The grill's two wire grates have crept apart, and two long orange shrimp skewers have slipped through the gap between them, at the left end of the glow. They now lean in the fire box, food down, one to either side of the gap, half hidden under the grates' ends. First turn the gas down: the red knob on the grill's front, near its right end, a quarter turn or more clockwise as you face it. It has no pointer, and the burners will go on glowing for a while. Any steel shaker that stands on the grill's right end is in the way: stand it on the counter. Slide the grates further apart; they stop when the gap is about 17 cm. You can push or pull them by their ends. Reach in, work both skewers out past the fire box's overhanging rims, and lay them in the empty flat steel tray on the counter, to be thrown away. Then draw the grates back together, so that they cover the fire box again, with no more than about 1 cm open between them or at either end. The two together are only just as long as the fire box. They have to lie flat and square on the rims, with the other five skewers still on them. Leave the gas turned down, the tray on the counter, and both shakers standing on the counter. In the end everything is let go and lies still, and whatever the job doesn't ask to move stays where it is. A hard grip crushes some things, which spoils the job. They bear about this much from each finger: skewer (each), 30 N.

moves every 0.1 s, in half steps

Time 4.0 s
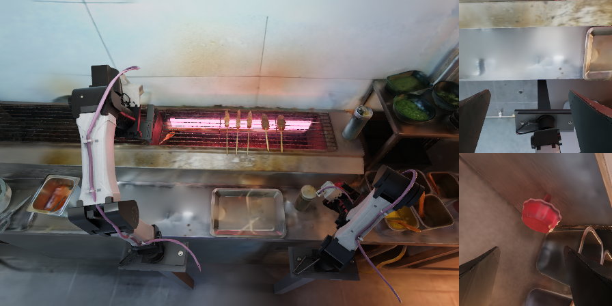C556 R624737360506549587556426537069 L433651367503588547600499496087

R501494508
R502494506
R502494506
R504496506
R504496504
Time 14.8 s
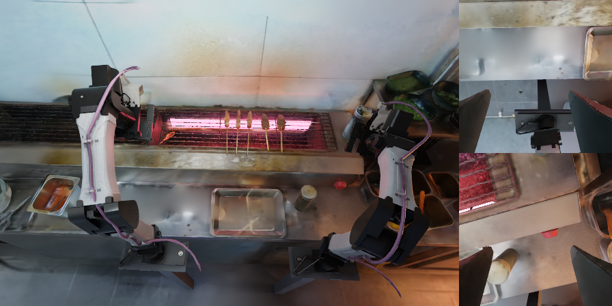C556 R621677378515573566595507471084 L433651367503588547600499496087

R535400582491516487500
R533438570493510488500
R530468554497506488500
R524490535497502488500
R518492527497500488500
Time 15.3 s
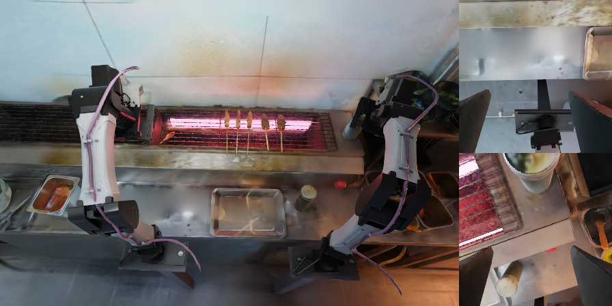C556 R625668392521575563593505463084 L433651367503588547600499496087

R516490523497498488500
R513490519497496490500
R513492515495496490500
R511494515495494490500
R511494515497494488500
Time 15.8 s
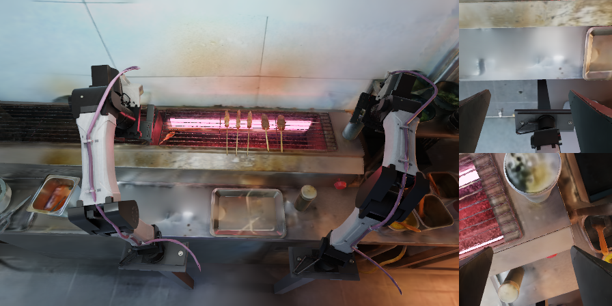C556 R626667396521575563593505463084 L433651367503588547600499496087

R511494515497494488500
R509492509497494488500
R508492503497496490500
R508494499497496490500
R508494499497494490500
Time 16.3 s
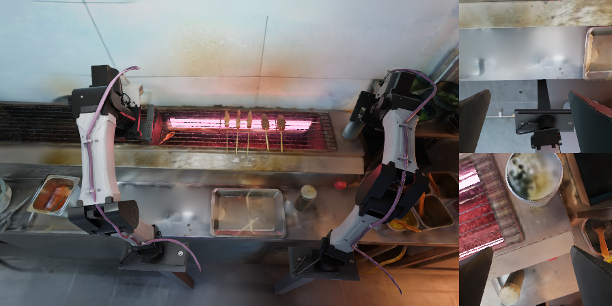C556 R626667398521575563593505463084 L433651367503588547600499496087

R508494499495494488500
R508494499495494488500
R506496500497494490500
R504498498497496492500
R504500498498496494500
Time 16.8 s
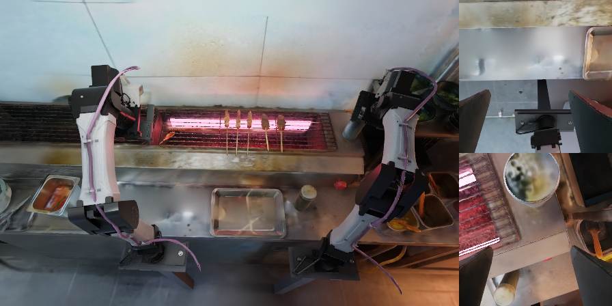C556 R627666398523575562593501464084 L433651367503588547600499496087

hold
hold
hold
hold
R507520522
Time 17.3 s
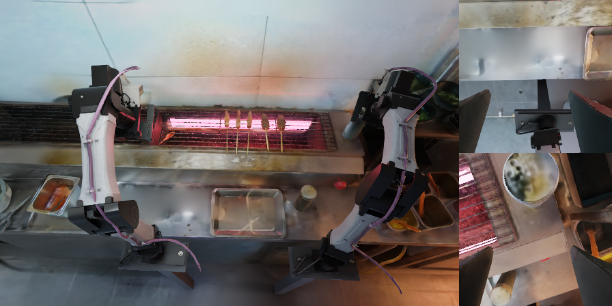C556 R628667398523575562594500465084 L433651367503588547600499496087

R515538543
R515544547
R515550547
R515540549
R517534549
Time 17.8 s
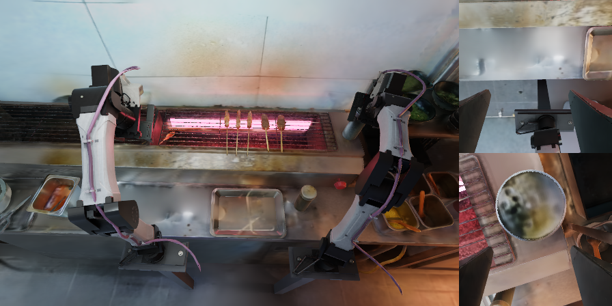C556 R631676407523575561594500465084 L433651367503588547600499496087

R512524533
R510518527
R510512527
R510512529
R508516524
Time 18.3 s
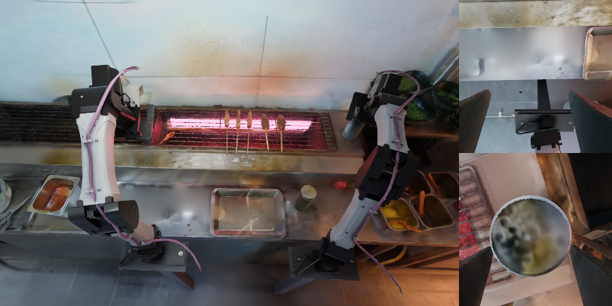C556 R633681412523575561594499465084 L433651367503588547600499496087

R507516522
R507510520
R507508520
R505508520
R505510520
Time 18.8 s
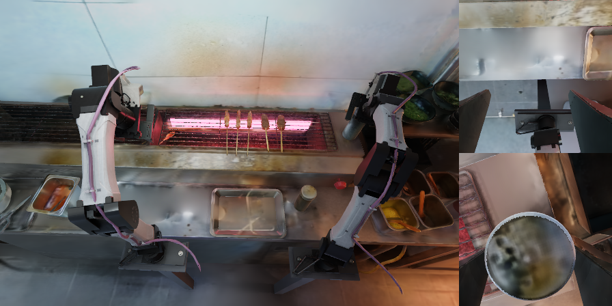C556 R634683414523576561594499465084 L433651367503588547600499496087

R505506516
R503504512
R503498508
R503498508
R503498508
R503498508
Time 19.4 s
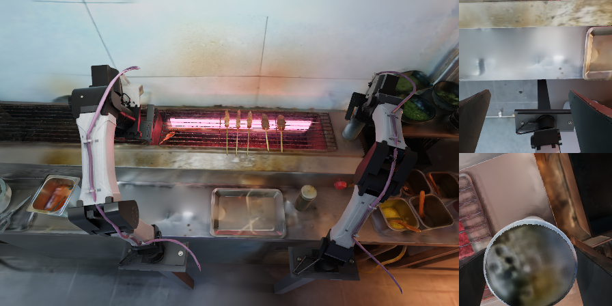C556 R634684415523575562594499466084 L433651367503588547600499496087

R500500506
hold
hold
hold
hold
R500500500500502502460
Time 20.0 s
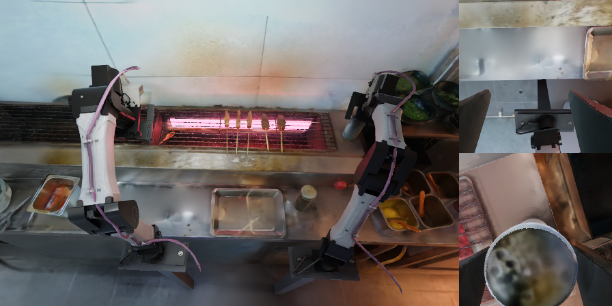C556 R634684416523575562594500465076 L433651367503588547600499496087

R500500500500502502460
R500500500500500502460
R500500498500500502460
R500500498500500500460
R500500498500500500460
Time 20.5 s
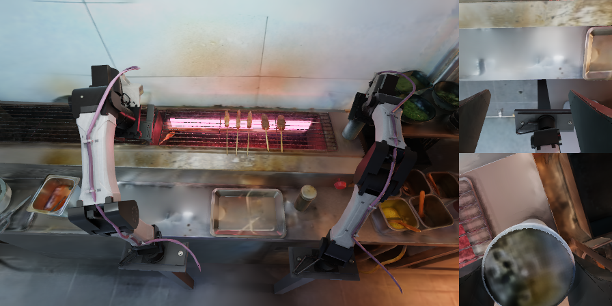C556 R634684416524575562594500465060 L433651367503588547600499496087

R499470492
R499442486
R496434464
R497432448510498497490
R494440442510498497490
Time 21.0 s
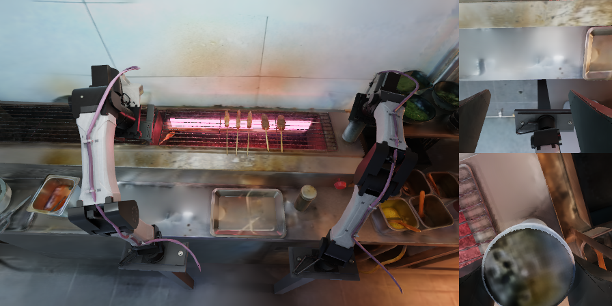C556 R633682411522579558594500465060 L433651367503588547600499496087

R489438425512498495490
R492440412512498495490
R491452398510498495490
R495456424510496495490
R493462424510496495490
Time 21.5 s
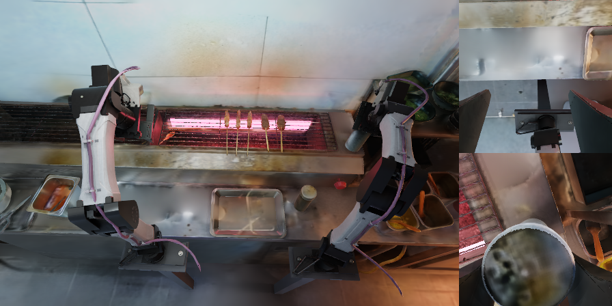C556 R631678397522577559593500464060 L433651367503588547600499496087

R489470419508494495490
R486474403508494495490
R491468424510494495490
R489468427510494495490
R487476421508494495490
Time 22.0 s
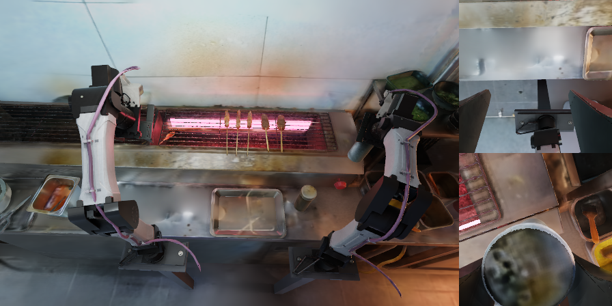C556 R629677383522577560594501465060 L433651367503588547600499496087

R482484405506494496490
R487480425508494495490
R485488425508494495490
R483504421506494498490
R481512419504494498490
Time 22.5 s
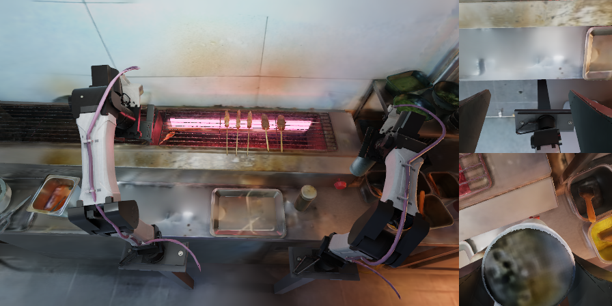C556 R627678367522577560593501464060 L433651367503588547600499496087

R481522427506494498490
R480536433506492498490
R482538445504492498490
R483548459504492498490
R486558471506492496490
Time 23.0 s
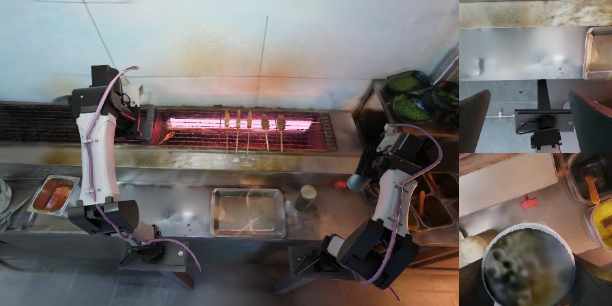C556 R624687357522576561594501465060 L433651367503588547600499496087

R484566471506494498490
R484574473504494498490
R485576481504494498490
R485578483504494498490
R487558485
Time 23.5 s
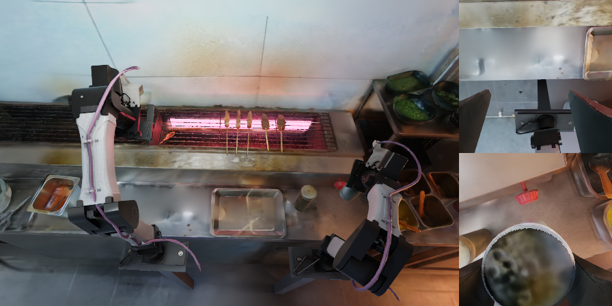C556 R623703354522576562594500466060 L433651367503588547600499496087

R487560485
R487566489504494498490
R485584485
R483574481496494504490
R483574483496496504490
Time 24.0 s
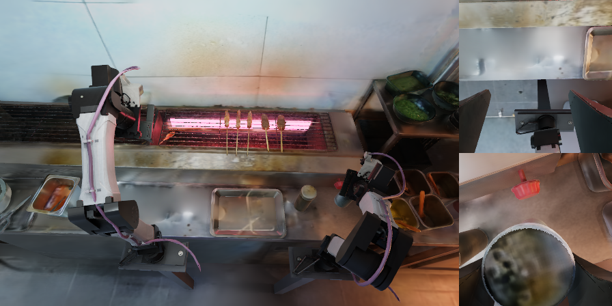C556 R622716353522575563594500467060 L433651367503588547600499496087

R487576491
R485584489
R481576479494496504490
R483564479496496504490
R489552487
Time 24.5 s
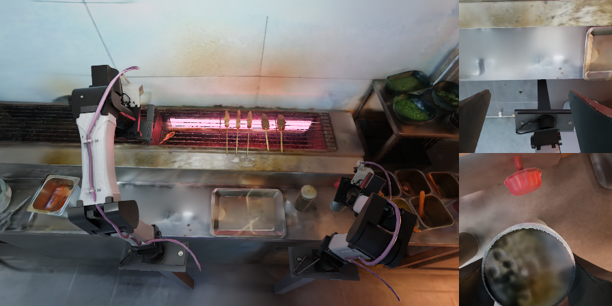C556 R622730353523574563594500467060 L433651367503588547600499496087

R489548487
R485546483496496504490
R485536485
R487528489
R487524489
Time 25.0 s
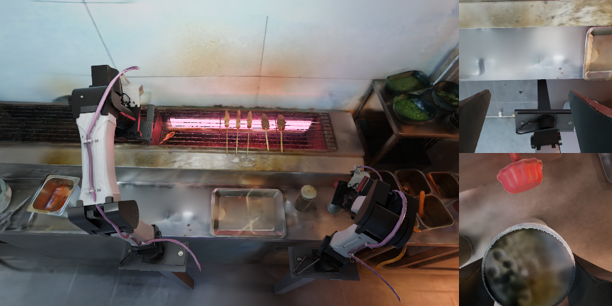C556 R622737353522575563594500467060 L433651367503588547600499496087

R487524487
R485524485
R485522485
R485516485
R487510485
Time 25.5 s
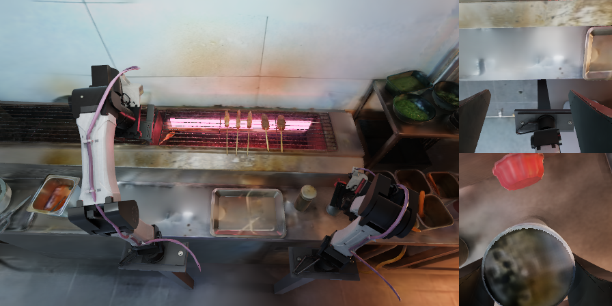C556 R622740353522575562594500467060 L433651367503588547600499496087

R487506487
R489504489
R487504489
R487504489
R489504489
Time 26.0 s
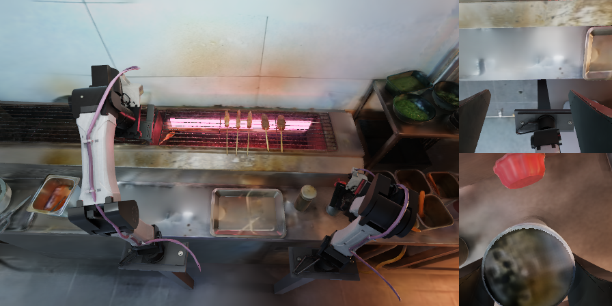C556 R621740353522574563595500467060 L433651367503588547600499496087

R489504491
R489504491
R492504493
R494504492
R496504494
